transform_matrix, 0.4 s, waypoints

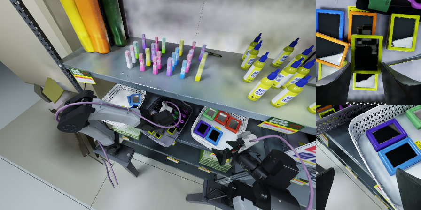R 163 -209 151, 68 65 -34, 69 -72 0, 87. L 202 102 43, 59 -13 -79, -20 -98 1, 41. Camera -120 1 700, 58 22 -79, 35 -94 0
right matrix: 0.248 0.695 0.675 0.163 0.233 -0.719 0.654 -0.209 0.940 -0.005 -0.340 0.151; gripper: 0.087
left matrix: 0.778 -0.202 0.595 0.202 -0.151 -0.979 -0.134 0.102 0.609 0.014 -0.793 0.043; gripper: 0.041

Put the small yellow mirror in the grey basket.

right matrix: 0.246 0.709 0.661 0.161 0.235 -0.705 0.669 -0.207 0.940 -0.009 -0.340 0.142
left matrix: 0.779 -0.187 0.598 0.202 -0.156 -0.982 -0.104 0.108 0.607 -0.013 -0.794 0.036; gripper: 0.000
